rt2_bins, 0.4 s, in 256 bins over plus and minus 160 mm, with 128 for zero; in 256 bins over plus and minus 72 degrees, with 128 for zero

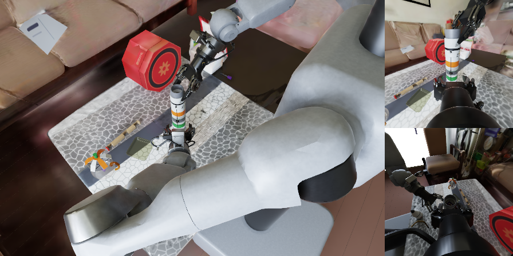R 462 -17 303, 19 63 -75, 95 -30 -1, 56. L 436 11 177, 58 -68 -46, -76 -65 0, 76. Camera 28 449 992, 36 -46 -82, -79 -62 0

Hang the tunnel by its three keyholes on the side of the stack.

0 128 127 128 128 128 128 213 141 165 120 129 129 144 16
